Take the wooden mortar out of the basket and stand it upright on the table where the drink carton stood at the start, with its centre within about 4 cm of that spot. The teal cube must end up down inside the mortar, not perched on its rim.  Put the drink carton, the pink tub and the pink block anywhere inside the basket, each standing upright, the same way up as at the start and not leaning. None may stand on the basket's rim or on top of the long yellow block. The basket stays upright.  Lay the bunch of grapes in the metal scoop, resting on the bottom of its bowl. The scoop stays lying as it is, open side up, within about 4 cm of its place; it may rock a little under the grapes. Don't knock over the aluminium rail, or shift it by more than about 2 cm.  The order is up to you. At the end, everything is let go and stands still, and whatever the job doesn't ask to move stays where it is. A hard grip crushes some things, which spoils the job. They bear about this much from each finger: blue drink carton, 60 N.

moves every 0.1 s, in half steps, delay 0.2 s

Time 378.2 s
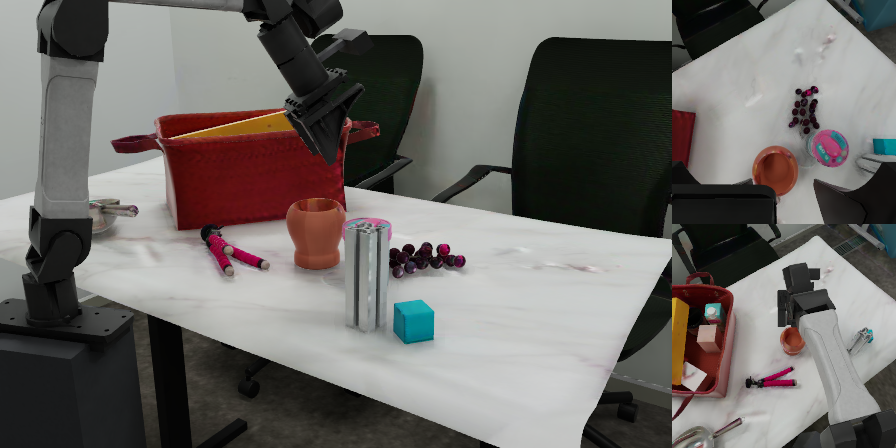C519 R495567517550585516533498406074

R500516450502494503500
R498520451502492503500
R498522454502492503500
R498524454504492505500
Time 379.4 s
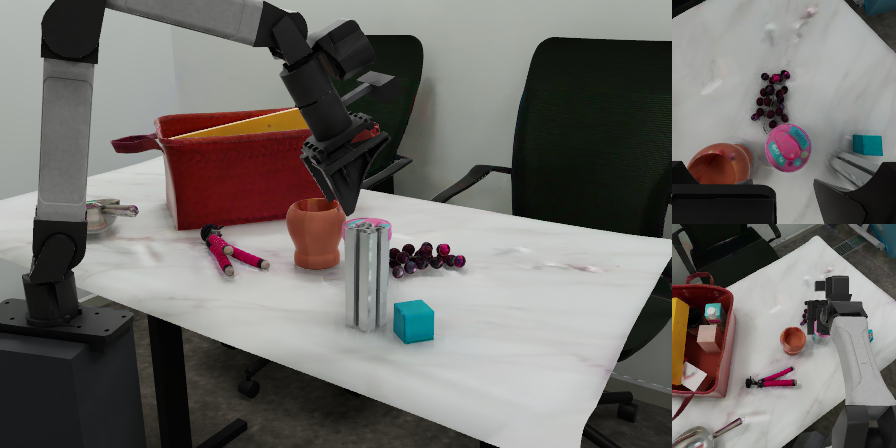C519 R500578497545588514534498406074

R491520492504496505500
R490522490502496506500
R488520494502496506500
R487518500504496505500
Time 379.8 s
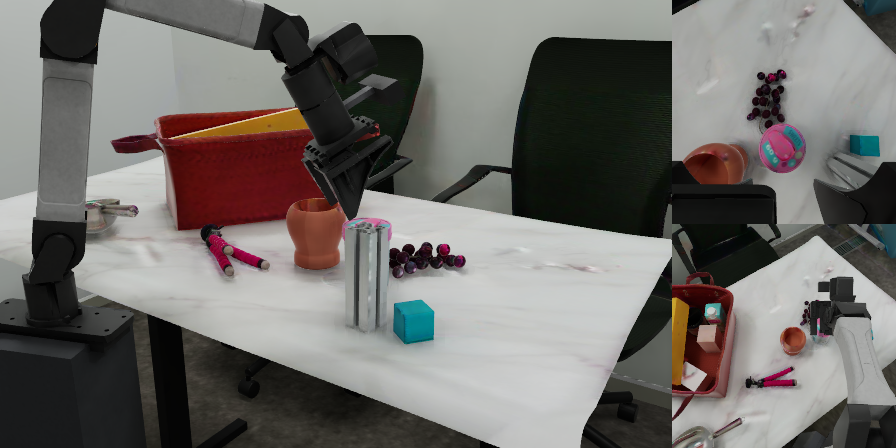C519 R501579495545588514534498406074

R487516502504496505500
R486514501504498505500
R487512502504498505500
R487512502504498505500
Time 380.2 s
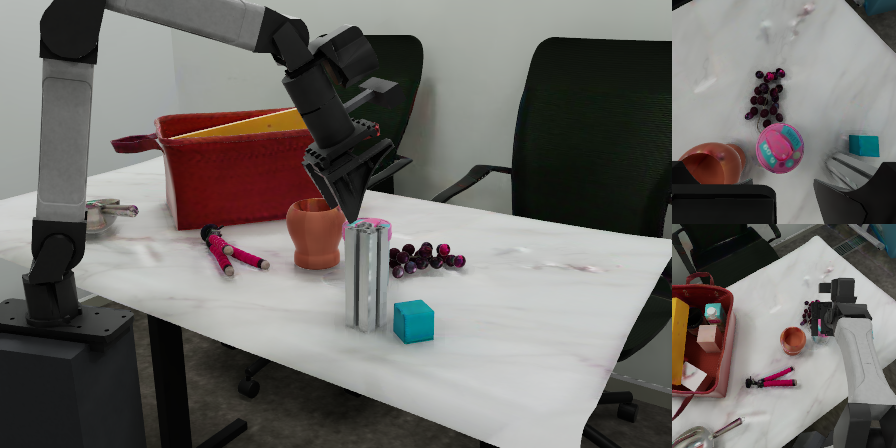C519 R501580494545588515535498406074

R487512502504498505500
R487512502504498505500
R487512502504498505500
R488508501
R494502502
hold
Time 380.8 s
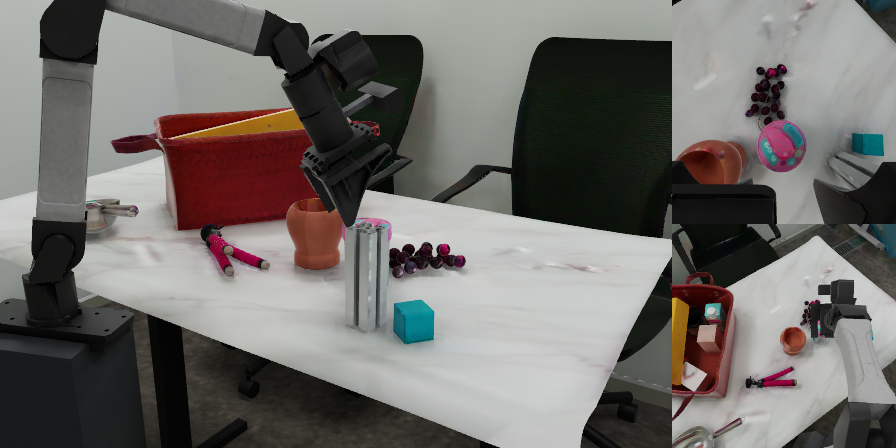C519 R500582495543589516535500406074

R500496500
R500496500
R500496500
R500496500
R500496500
R500496500
hold
hold
R500496500
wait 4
R504522502
R505548504
R512562506
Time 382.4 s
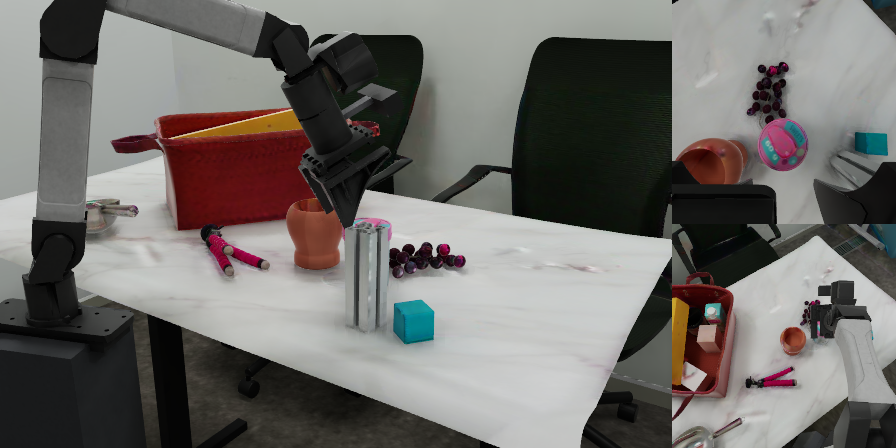C519 R500582495543589517535500406074

R517566510498500507500
R516554508498500507500
R518546511497500510500
R525532514498500507500
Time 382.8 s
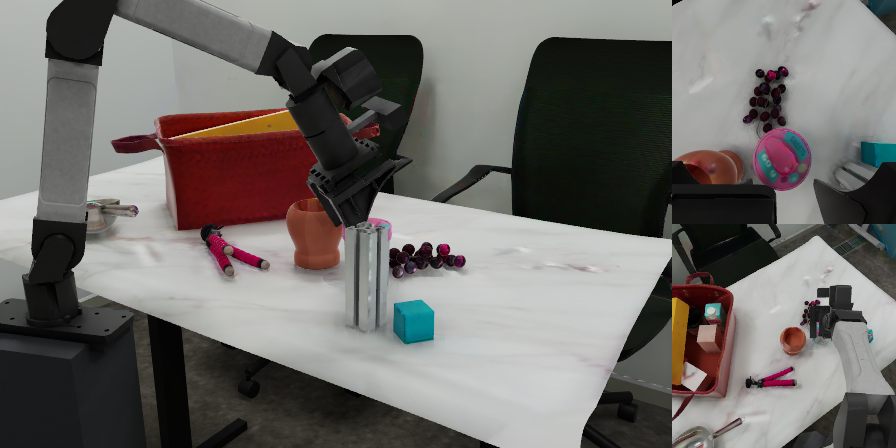C519 R503590496545588517535500406074

R535524516
R536512515
R536504515
R534502515
